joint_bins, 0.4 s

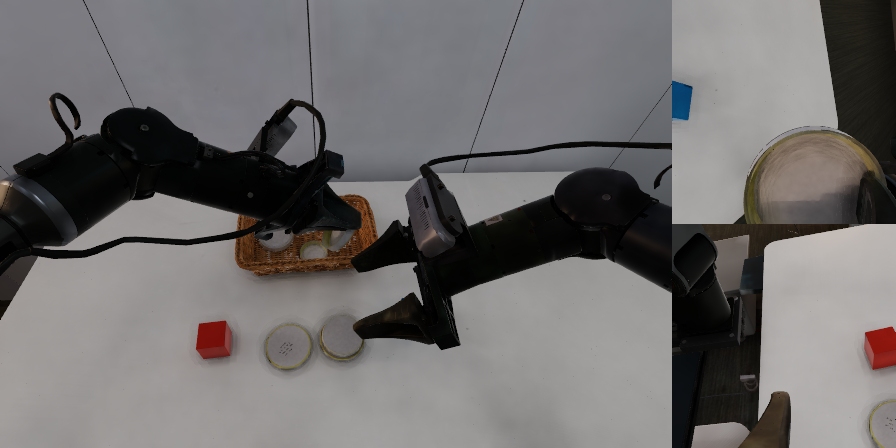R joints 26 76 -58 61 62 -80, 204 -26 334, -3 87 -49, 98 -7 -19, 83. L joints -27 90 -78 -57 58 3, 288 -11 359, 8 -84 -54, -17 -54 82, 2. Camera 5 16 688, 64 -3 -77, -5 -100 0

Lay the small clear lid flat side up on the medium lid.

113 94 149 176 132 100 210 124 78 172 69 125 133 0
